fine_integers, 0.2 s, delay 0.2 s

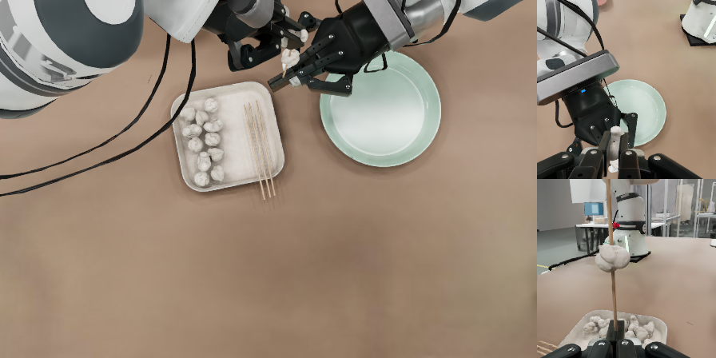R 277 -53 100, -47 86 -21, 88 48 0, 3. L 283 -58 239, -2 -69 -72, -100 4 -1, 11. Camera 1 -1 858, 19 -5 -98, 0 -100 5
27734,-5270,9988,-9408,-15881,-7633,251,28297,-5805,23924,17300,-18183,7038,1100

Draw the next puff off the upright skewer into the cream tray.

27522,-5335,9684,-9449,-15877,-7556,8,23693,925,22171,17134,-18507,6706,60
